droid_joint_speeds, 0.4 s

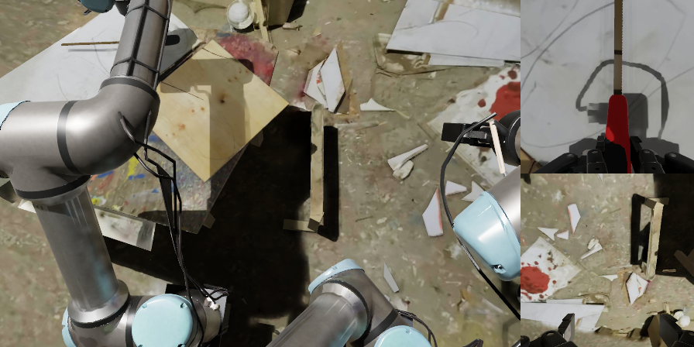R joints 45 -127 111 -94 -70 -42, 371 -288 768, 47 0 -88, 0 100 0, 88. L joints 98 -48 57 -95 -90 92, 726 458 496, -8 -1 -100, 99 10 -8, 30. Camera 74 -3 1333, 32 10 -94, 12 -99 -7

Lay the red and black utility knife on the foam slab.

[0.00, 0.00, 0.00, 0.00, 0.00, 0.00, 0.00, 0.00, 0.00, 0.01, 0.00, 0.00, 0.00, 0.99]
